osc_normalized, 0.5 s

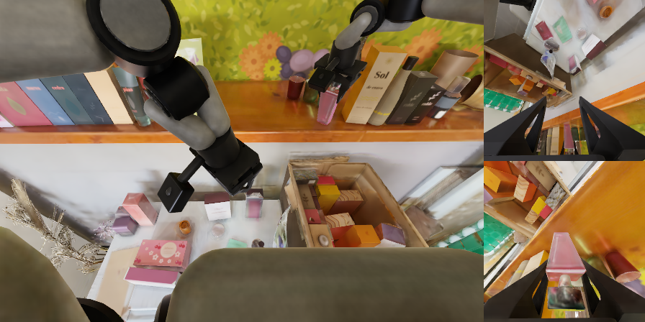R 546 -189 430, 13 -12 -98, 70 72 0, 48. L 280 68 397, 20 -24 -95, 76 65 -1, 54. Base. Camera 63 60 671, 69 0 -72, 0 -100 0

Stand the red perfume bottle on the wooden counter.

[0.006, -0.007, -0.001, -0.001, -0.004, -0.002, 0.05, -0.063, -0.106, -0.239, -0.100, -0.060, -0.194, -0.10, 0.000, 0.000, 0.000]
